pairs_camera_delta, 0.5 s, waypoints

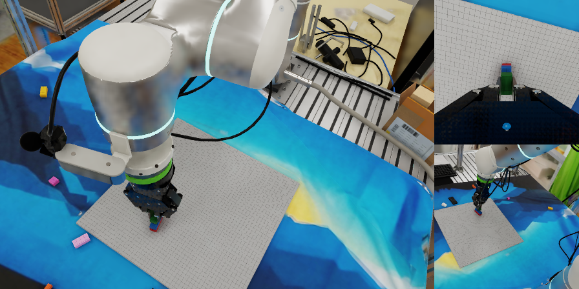R -130 148 675, -10 60 79, -95 -30 10, 15. Camera 689, 10 -60 -79

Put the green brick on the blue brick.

position x=+0 y=+3 z=+6 rotation rx=+0.1 ry=+0.4 rz=+0.6 grip=-10
